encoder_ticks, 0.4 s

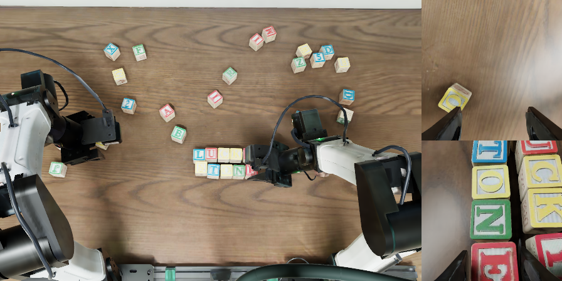R joints 11 103 41 -18 -44 -74, 255 -82 26, -1 70 -71, 100 -1 -2, 38. L joints 17 97 68 -63 20 97, 289 280 108, 5 -33 -94, -98 -18 1, 49. Camera 24 36 911, 33 -2 -94, 0 -100 2
2168,3217,2513,1843,1549,1202,38,2242,3156,2820,1326,2274,3154,49

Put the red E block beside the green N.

2167,3077,2519,1783,1550,1200,36,2242,3156,2820,1326,2274,3154,50
